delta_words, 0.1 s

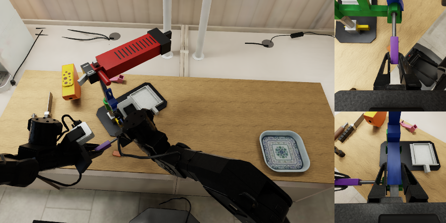R -127 590 336, -54 47 70, 80 2 60, 24. L -204 622 254, 53 72 43, 61 3 -79, 14. Camera 774, 0 85 53, 100 0 0

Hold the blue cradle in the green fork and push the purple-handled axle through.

R down 3 near 1 tipaway 0 close 10 L right 4 up 1 away 4 tipaway 0 close 14
